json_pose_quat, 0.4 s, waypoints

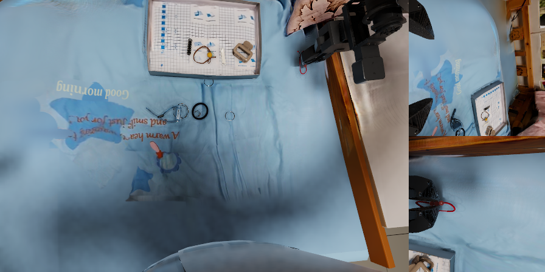R 505 -330 121, 16 2 -99, -7 100 1, 6. L 268 431 280, 75 -35 -57, -40 -92 4, 92. Camera 157 41 680, 24 -9 -97, -7 -99 8
{"right": {"position": [0.505, -0.330, 0.121], "rotation": [0.081, -0.037, 0.996, 0.009], "gripper": 0.006}, "left": {"position": [0.268, 0.431, 0.280], "rotation": [0.113, 0.868, -0.171, 0.452], "gripper": 0.092}}

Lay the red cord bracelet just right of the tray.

{"right": {"position": [0.515, -0.342, 0.121], "rotation": [0.082, -0.026, 0.996, 0.016], "gripper": 0.000}}
